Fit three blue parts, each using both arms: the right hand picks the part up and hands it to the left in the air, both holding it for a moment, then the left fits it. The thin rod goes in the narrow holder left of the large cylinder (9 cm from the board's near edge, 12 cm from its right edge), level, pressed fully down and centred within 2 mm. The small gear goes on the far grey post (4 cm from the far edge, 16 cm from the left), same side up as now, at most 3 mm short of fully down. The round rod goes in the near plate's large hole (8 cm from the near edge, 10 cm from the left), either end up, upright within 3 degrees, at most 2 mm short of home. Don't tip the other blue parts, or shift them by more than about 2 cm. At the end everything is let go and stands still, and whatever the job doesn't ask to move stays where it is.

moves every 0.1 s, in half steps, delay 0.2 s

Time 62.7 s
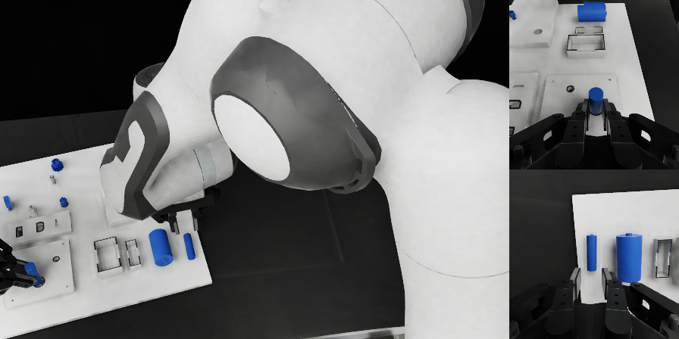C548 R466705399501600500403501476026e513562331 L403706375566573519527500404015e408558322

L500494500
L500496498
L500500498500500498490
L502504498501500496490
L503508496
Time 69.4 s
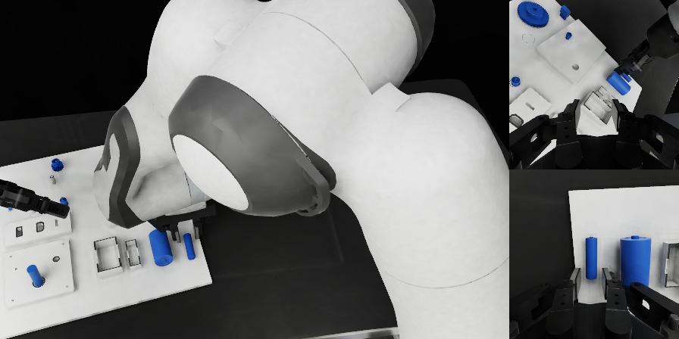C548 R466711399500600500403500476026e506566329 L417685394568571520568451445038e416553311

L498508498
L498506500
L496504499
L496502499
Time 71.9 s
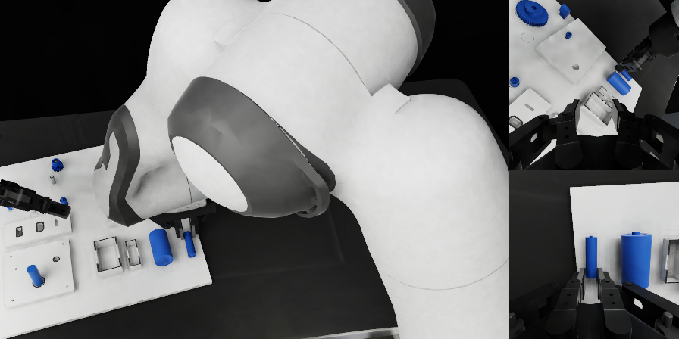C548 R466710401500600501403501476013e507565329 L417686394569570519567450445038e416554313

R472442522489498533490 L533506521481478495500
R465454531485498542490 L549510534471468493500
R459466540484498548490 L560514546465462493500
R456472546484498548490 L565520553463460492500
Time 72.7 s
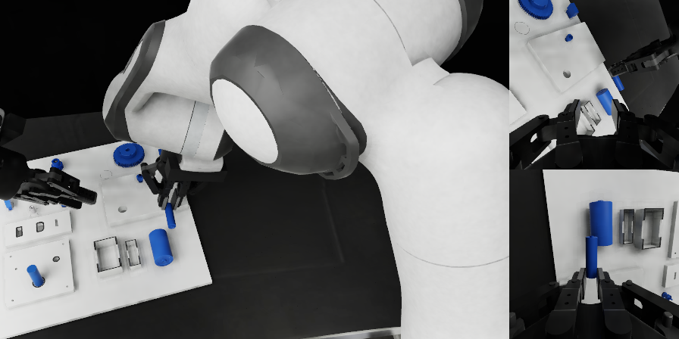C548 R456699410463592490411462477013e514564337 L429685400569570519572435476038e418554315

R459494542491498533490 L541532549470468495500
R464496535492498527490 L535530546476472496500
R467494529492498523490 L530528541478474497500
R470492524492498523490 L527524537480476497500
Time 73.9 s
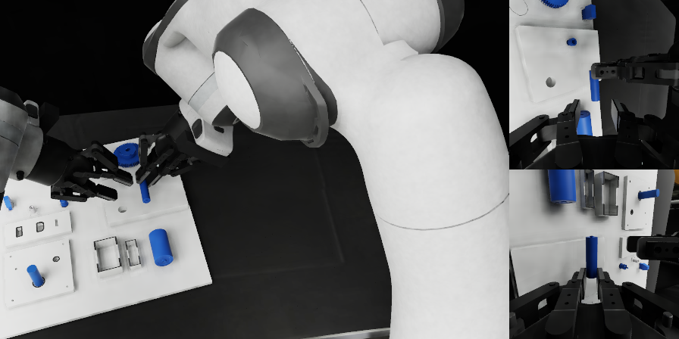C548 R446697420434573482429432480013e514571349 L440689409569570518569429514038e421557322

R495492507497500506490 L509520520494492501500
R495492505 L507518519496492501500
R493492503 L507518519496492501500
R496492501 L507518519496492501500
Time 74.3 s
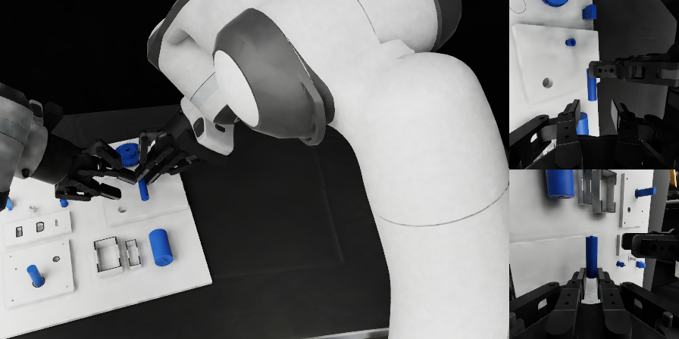C548 R445697421433572482431431481013e514572350 L441689409569570518568429516038e421557323

R497494504 L508516515496494501500
R500496502 L506514511
L503508507
hold
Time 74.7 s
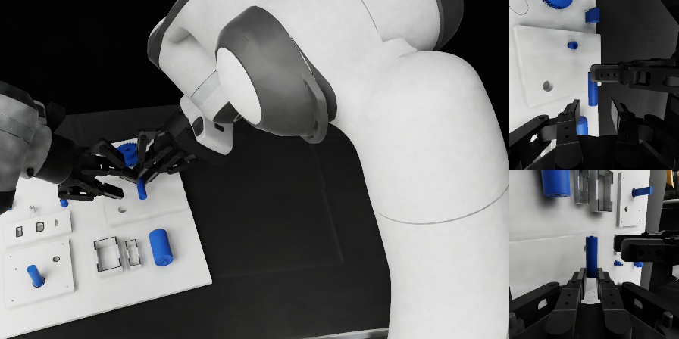C548 R444696422432571482432429481013e515572351 L442691411568571519568429519038e421558325

L496496499
L496494497
L496494497
L496494497
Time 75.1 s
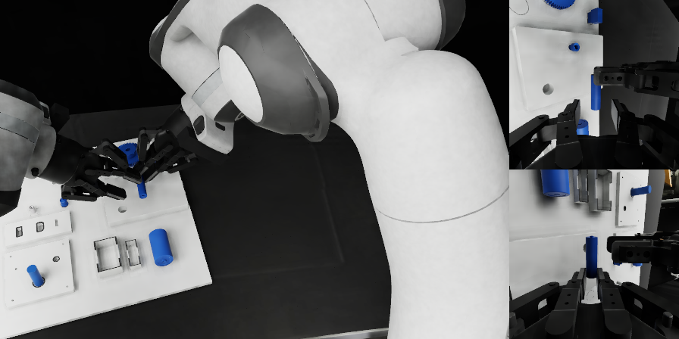C548 R444696422431570481432429481013e515572351 L442692412568571519568429520038e421558326

L496494497
L496494497
L496494497
L496494497
L498494498
L499494496
L501494496
L501494496
L501496496
L501498494
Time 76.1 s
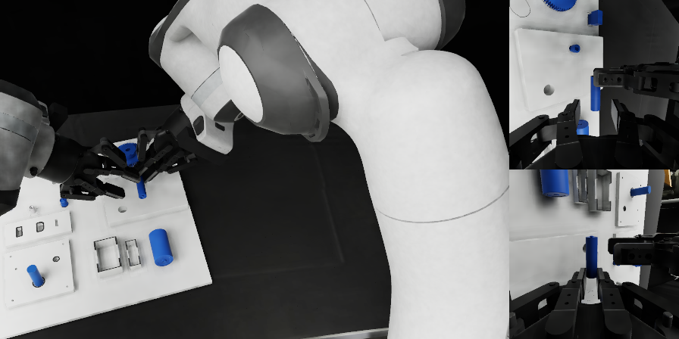C548 R444696422431570481432429481013e515572351 L441691412568571520568429519038e421558326

L501500492
L501502492
L503502492
L503500494
hold
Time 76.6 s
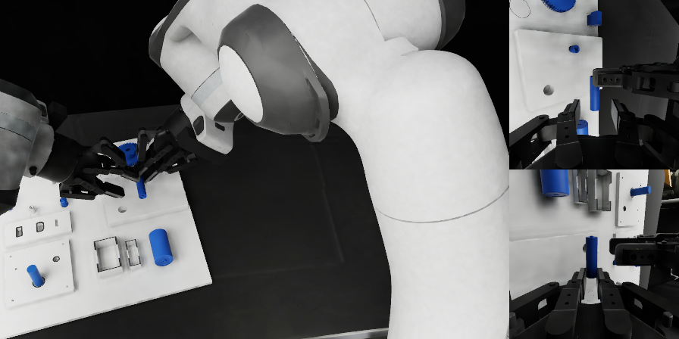C548 R444696422431570481432429481013e515572351 L441691412568571520568429520038e421558326

hold
hold
hold
hold
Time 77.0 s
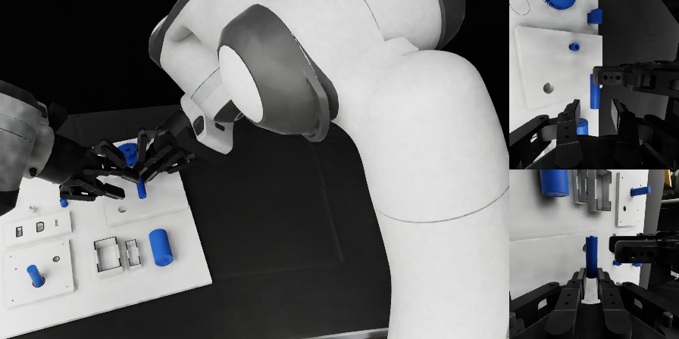C548 R444696422431570481432429481013e515572351 L441691412568571519568429520038e421558325

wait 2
L502504502
L504506503
L509514505
L515518508
L517520511
L516524513
L516530515
L516534517
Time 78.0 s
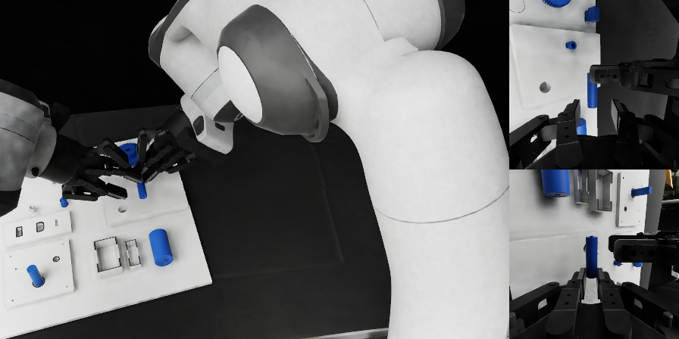C548 R444696422432571481432429481013e515572351 L443691411569570519568429519038e422558325

L514536516
L511536518502500502500
L507534519
L505532521
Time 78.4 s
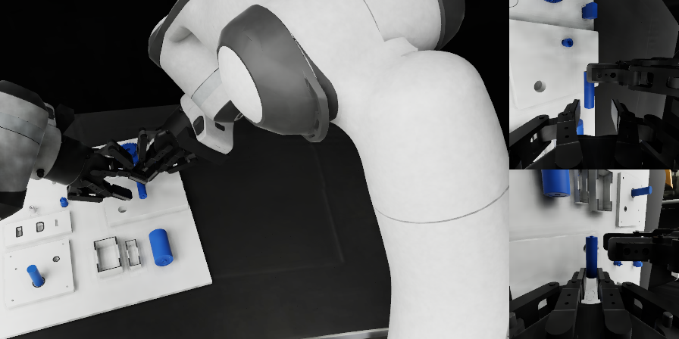C548 R444696422432571481432429481013e515572351 L445692411569570519567428520038e422558326

L505528521
L503526523
L503526523
L503526523
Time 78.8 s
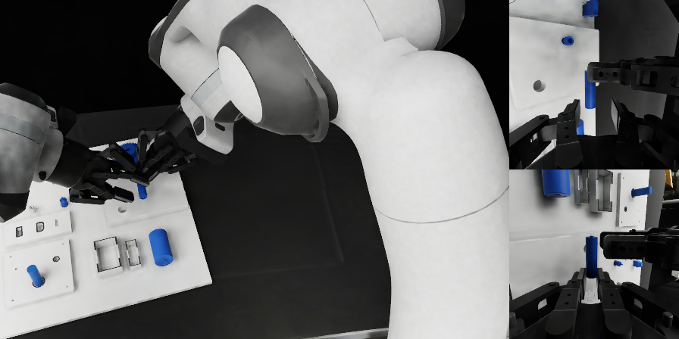C548 R445696422432571481432429481013e515572351 L445693411569570518567428519038e422559327

L503524521
L503520517
L502512510
L501504506
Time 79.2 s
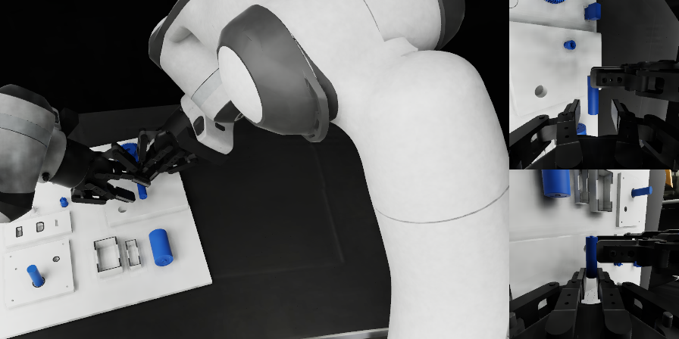C548 R445696422432571481432429481013e515572351 L446696413568570519568429519038e422560329

L498496502
L498492498
L499490496
L499492496
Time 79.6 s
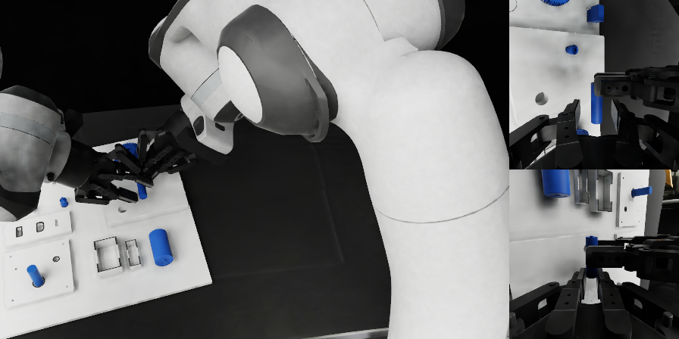C548 R445696422432571481432429481013e515572351 L446697414568571519568429519038e422561331

L499492496
L499492496
L499492496
L499492496
L499492496
L499494494
L499496492
L499498492
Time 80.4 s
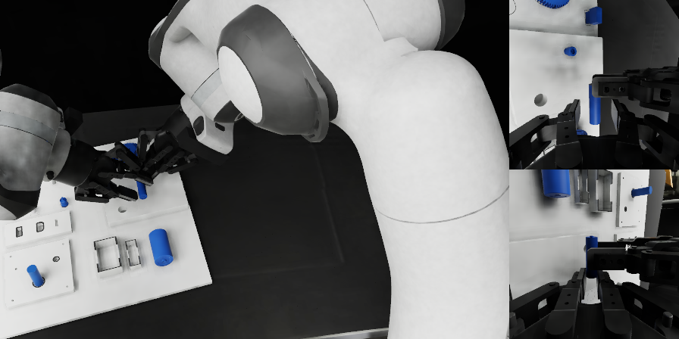C548 R445696422432571481432429481013e515572351 L446696415568570519568429518038e422561331

L499500492
L499500496
hold
hold
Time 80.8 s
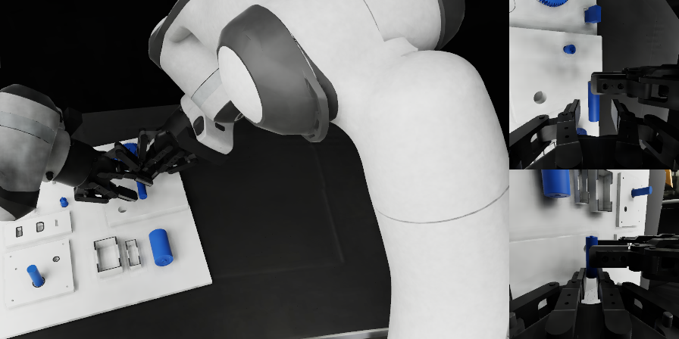C548 R445696422432571481432429481013e515572351 L446696414568570519568429518038e422560330

hold
hold
L500500502500500500462
L500500502500500500462
L500500502500500500464
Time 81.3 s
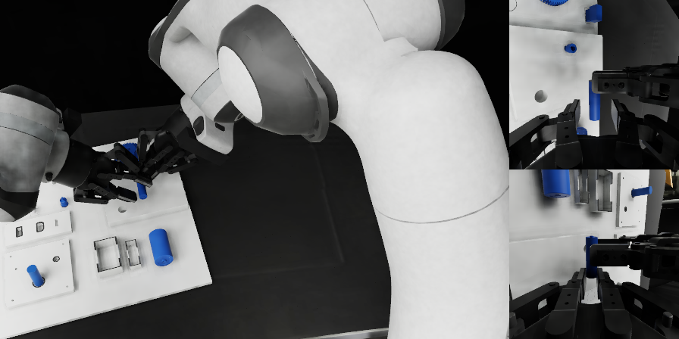C548 R445696422432571481432429481013e515572351 L446696414568571519568429519036e422560330

L500500502500500500480
L502498502500502500487
L502498502500502500487
L502498502500502500487
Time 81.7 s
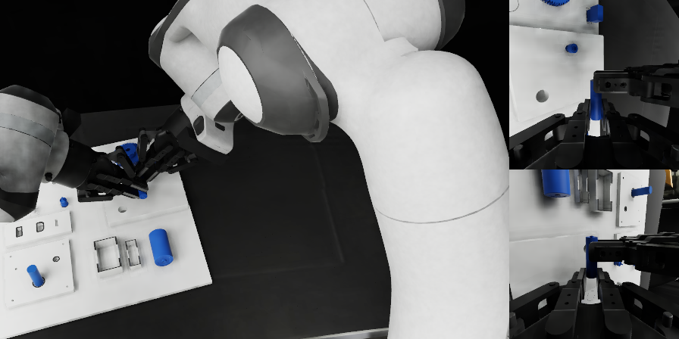C548 R445696422432571481432429481013e515572351 L445696414568571520568429519013e422560330

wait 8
R500500500500498500527
R500500500500498500527
R500500500500498500527
R500498500500500500517
R508490503500500500505 L497508493
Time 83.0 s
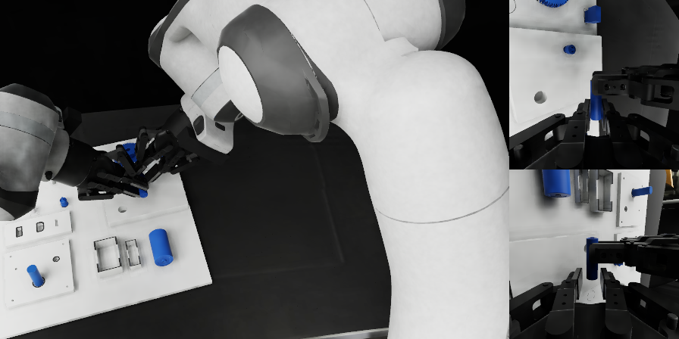C548 R445696422432571481432430481035e515572351 L446695415569570519568429517013e422560330

R517480507 L498510490
R541464512 L498510490
R562446520 L498510490
R558444515 L498510490
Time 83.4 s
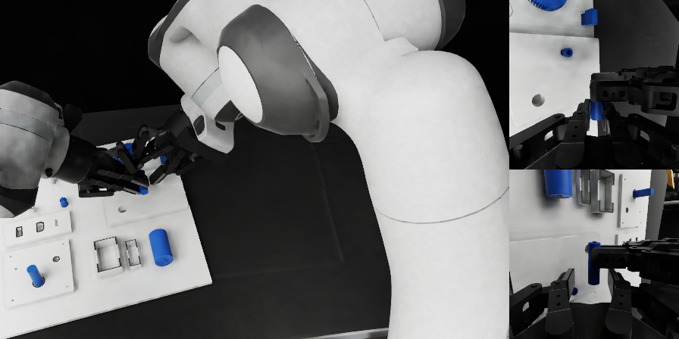C548 R446696422433572481431431480040e516571350 L446695415569570519568429517013e422560330

R571444515 L496510485496498510490
R579450512 L497508481496498516490
R589456512 L497506479495498521490
R595458515 L504502472494498527490
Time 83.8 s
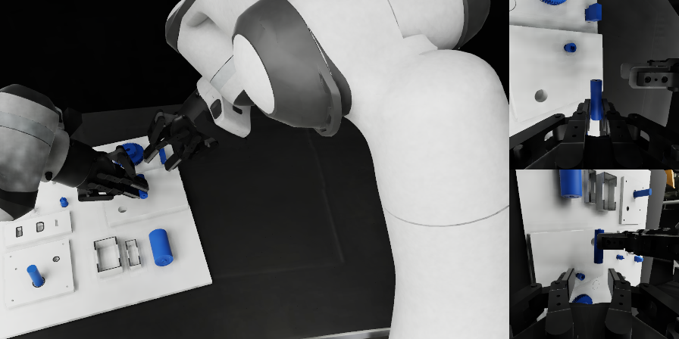C548 R455690426433572482431431480040e520568349 L445697413567572518570431519013e423560330

R597460517 L507498467493498531490
R597458517 L508494461493498533490
R585462515 L505494452492498539490
R575464512 L502496446491498545490
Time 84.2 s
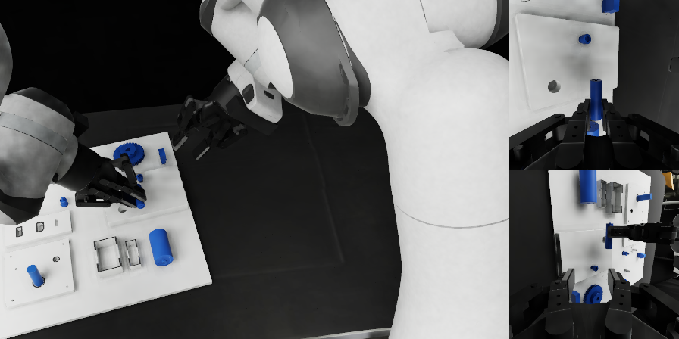C548 R469686430434572481430431482040e525566349 L445699409556582514579443523013e425559327

R548474503501498506500 L501498439490496549490
R525482496501496506500 L504498438490496551490
R509488491501496504500 L504500436490498549490
R502490490501496504500 L502500438492498549490
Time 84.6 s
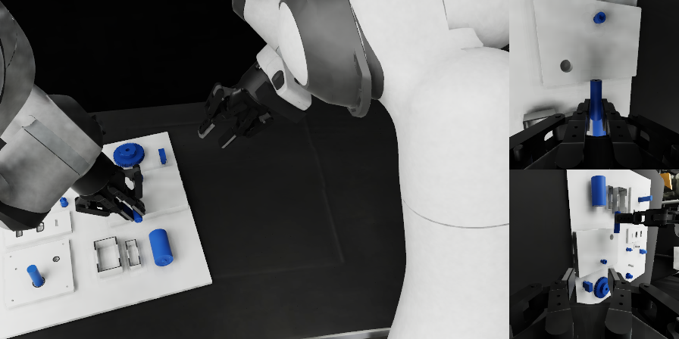C548 R478682432433572481430431483040e528565349 L444701402533594508590466527013e429556322

R501490492503496505500 L497502441493496543490
R501490494503496505500 L494502448494496538490
R501490494 L494500461498496526490
R503492496 L494502471500498516490
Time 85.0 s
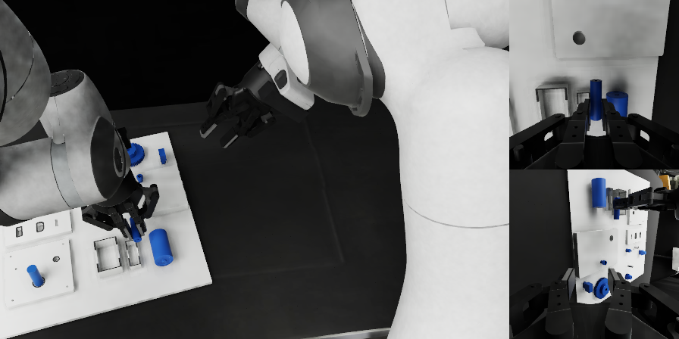C548 R478682432433572481431430482040e529564349 L445703393508600501596492528013e431555317

R502494498 L495506479501498508490
R502496500 L495506483
L496506487501500504490
L497510491
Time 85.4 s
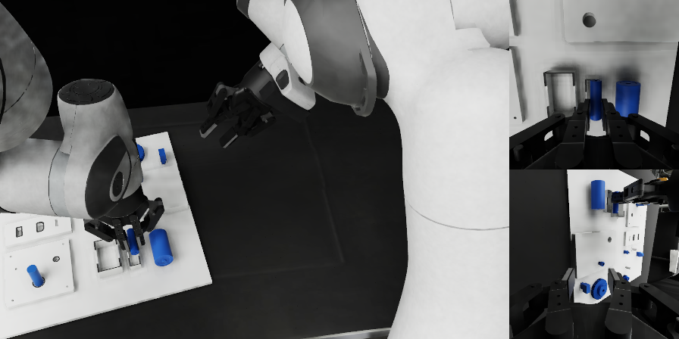C548 R478681431432571481432430480040e529564348 L444704389501600499596499529013e431554316

L499512496
L500512500
L500512502
L501514504
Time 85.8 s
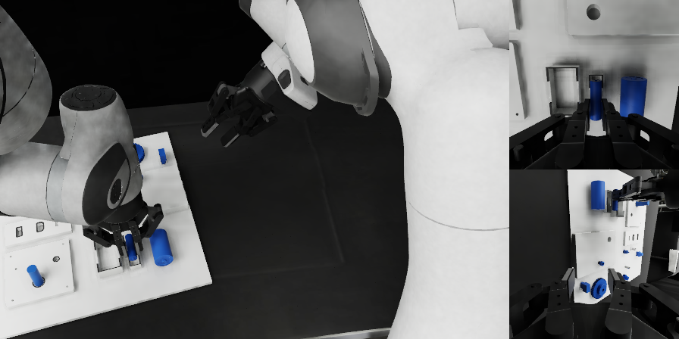C548 R479681431432571481432430480040e529564348 L444705387500600499596501529013e431554316

L501514506
L501512506
L501512506
L501512506
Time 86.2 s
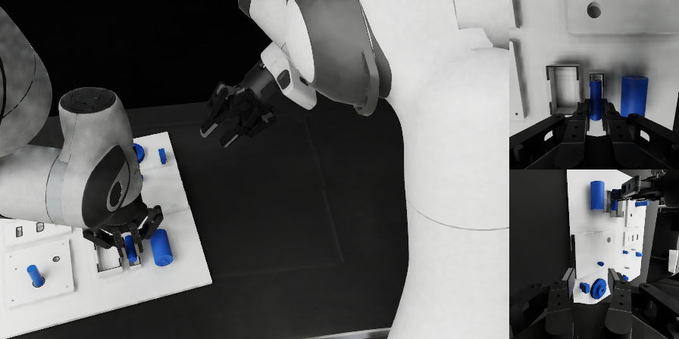C548 R478681431432571480432429480040e529564348 L444705387500600500596500529013e431554316

L501512506
L501512504
L500508502
L500504502
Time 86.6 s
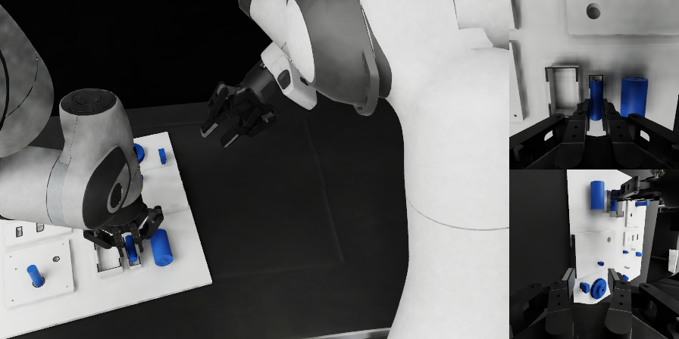C548 R478681431432571481432429480040e530564348 L444706387500600500596500529013e432555317

hold
L501496504
L501496504
L501496504
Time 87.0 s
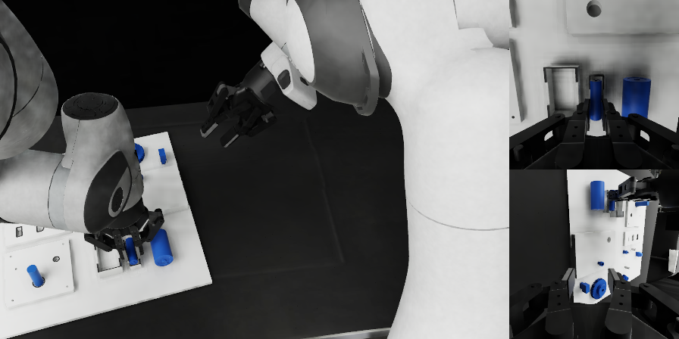C548 R478681431432571481432429480040e530564348 L444707387499600500596501529013e432555318

L501496504
L501496504
L502496502
hold
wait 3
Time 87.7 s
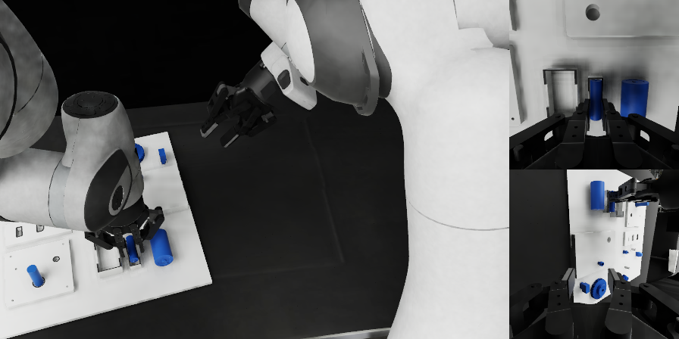C548 R478681431432571481432429481040e529564348 L444707388499600501596500529013e432555318

L500500498
hold
L500504498
L500506498
L500508498
L500510498
L500512498
L500512498
L500512498
L500512498
L500512498
L500512500
L502508502
L501504504
L501502504
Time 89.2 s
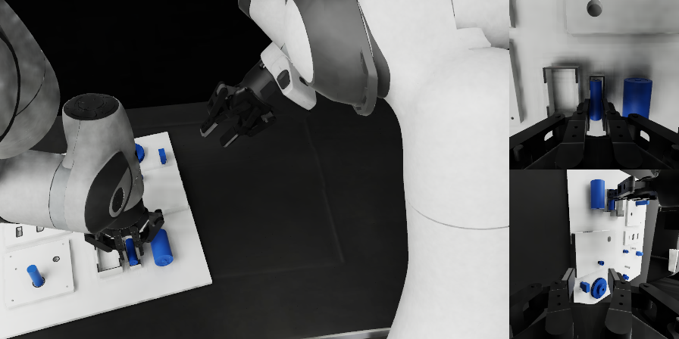C548 R478681431432571481432429481040e529564349 L444708387499600500596501529013e433555319

hold
hold
hold
L502500502500500498514
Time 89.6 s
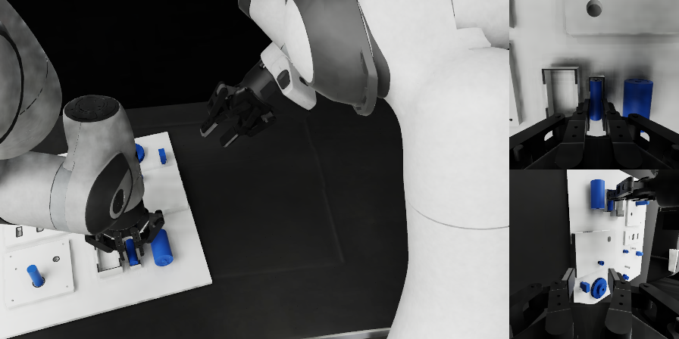C548 R478681431432571481432429481040e529564349 L444709387499600500596501529013e433556320

L502500502500500498506
L500500500500502500506
hold
L496498499
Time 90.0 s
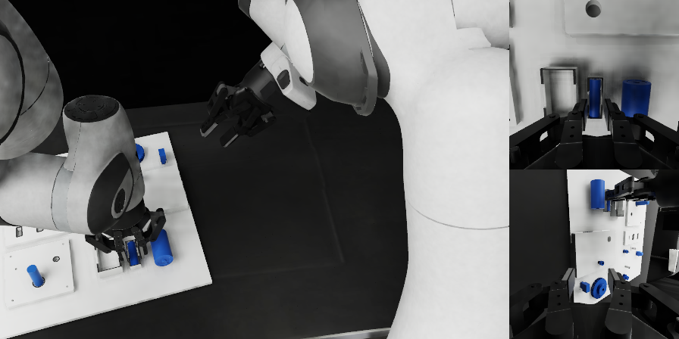C548 R478681431432571481432429481040e529564349 L444709388500600501595500530019e433556320

L496498499
L496498499
L496498499
L496498499
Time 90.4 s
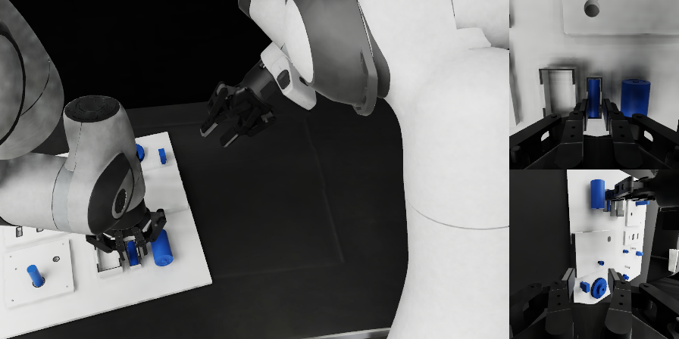C548 R478681431432571481432429481040e529564349 L444709388500600500596500529019e433556320

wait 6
L498496500500500500485
L498492500500500500485
L498492500500498500486
L496494497
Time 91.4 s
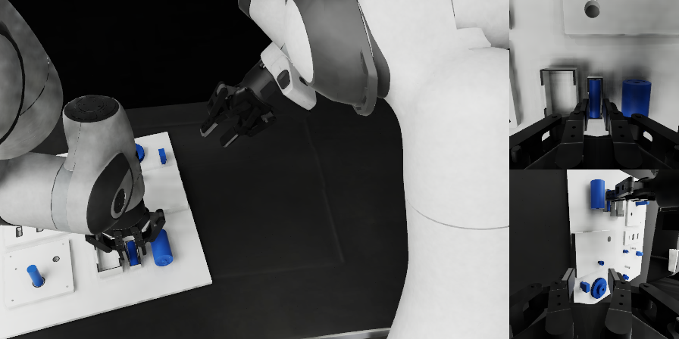C548 R478681431432571481432429481040e529564349 L445708388500600501596500529004e433556320

L496498497
L498500498
L498502498
L498504498
L498504498
L498504498
L500504498
L501504496
L501504496
L501504496
L500504498
L500504498
L500504498
L500504498
L500504498
L500502498
L500502498
L500492498498500500514
L500484498498500500510
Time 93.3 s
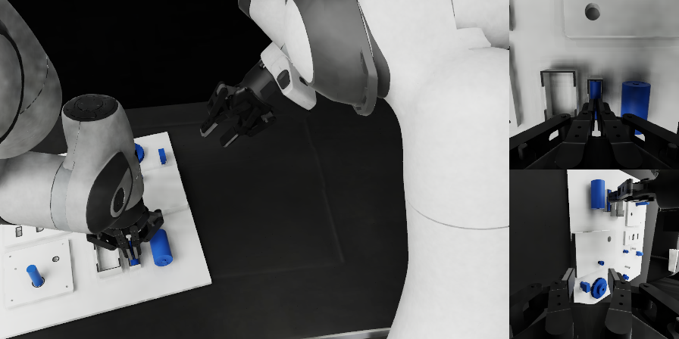C548 R478681431432571481432429481040e529564349 L444709388500600501596500529004e433556320

L499458496498500500509
L498430500
L490400498
L484376498
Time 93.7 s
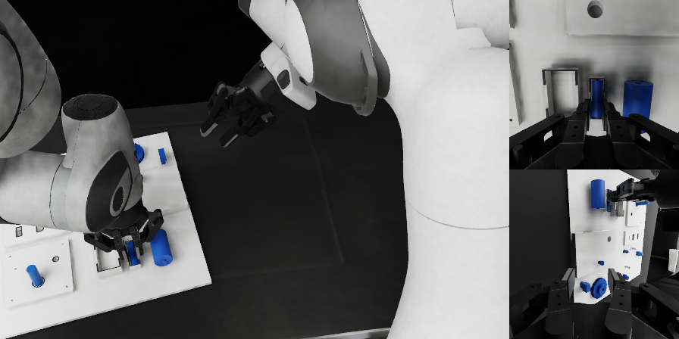C548 R478681431432571481432429481040e529564349 L443708387499600499595501530014e432555318

L484380496
L485392494506502499500
L487424490506502499500
L490452486
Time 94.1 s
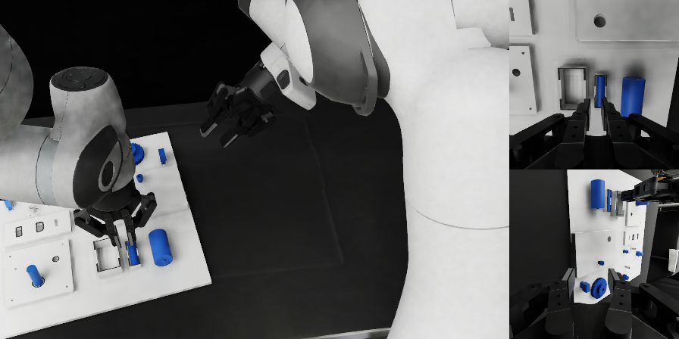C548 R478681431432571481432429481040e529564349 L442695388500600498595501530014e429552309

L492472485
L494482485
L494482489
L495480491
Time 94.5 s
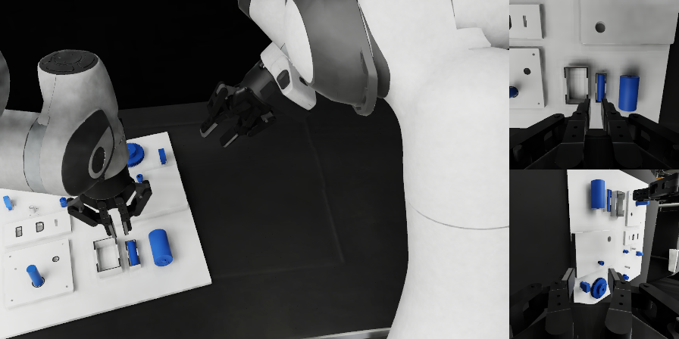C548 R478681431432571481432429481040e529564349 L441692388500600499595500530014e427551303

L495480493
L497480493
L499486494
L501492494
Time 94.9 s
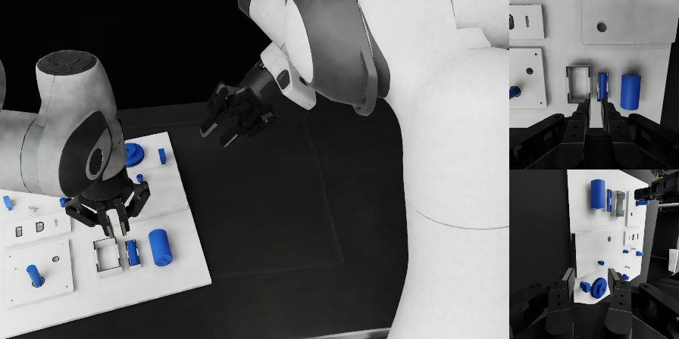C548 R478681431432571481432429481040e529564349 L440690387500600500596500529014e426550302

L503498496
L504504501
L504506503
L501506504
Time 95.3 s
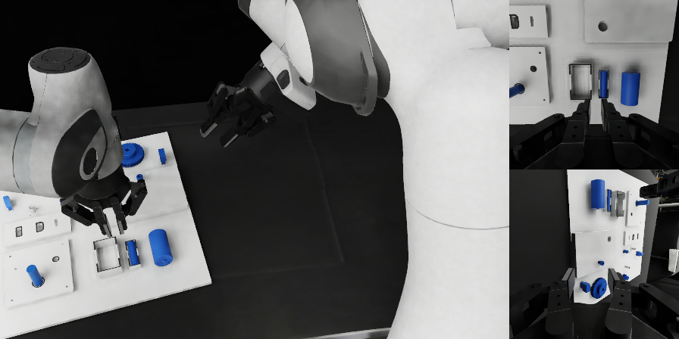C548 R478681431432571481432429481040e529564349 L440689386500600501596500529014e425550299

L501506504
L499506504
L499506504
L499506504
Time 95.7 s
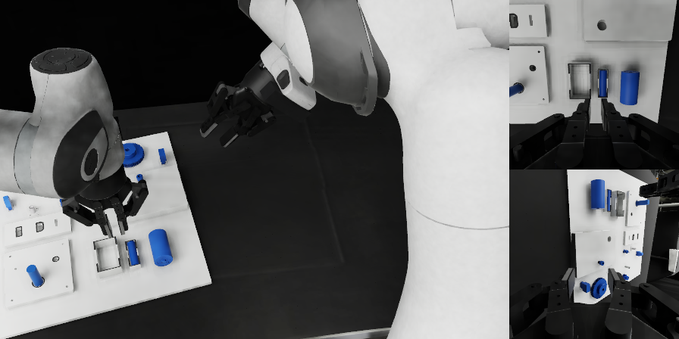C548 R478681431432571481432429481040e529564349 L440689386500600501596500529014e425550299

L499506504
L499506504
L501506504
L501504506
L501500508
L501498508
L501498508
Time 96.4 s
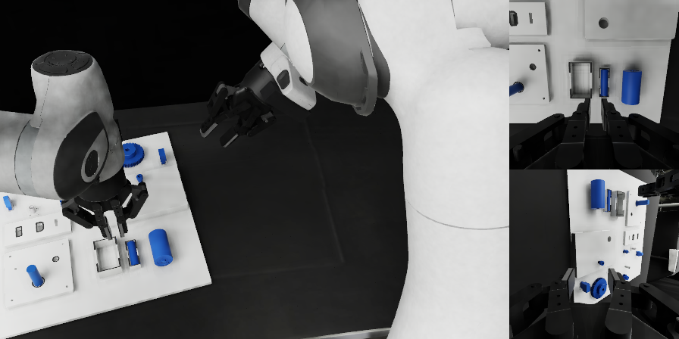C548 R478681431432571481432429481040e529564349 L440690386500600500596500529014e426550299

L501498504
hold
hold
hold
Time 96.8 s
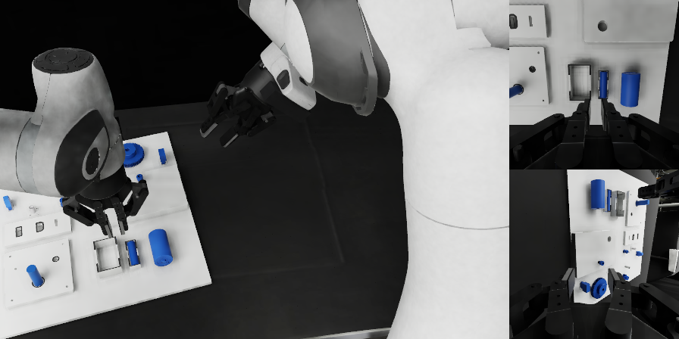C548 R478681431432571481432429481040e529564349 L440689387500600500596500529014e426550300

hold
hold
hold
hold
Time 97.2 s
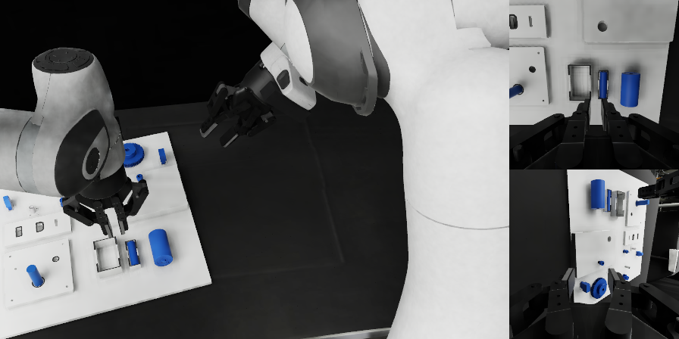C548 R478681431432571481432429481040e529564349 L440689387500600500596500529014e426550300

hold
hold
hold
hold
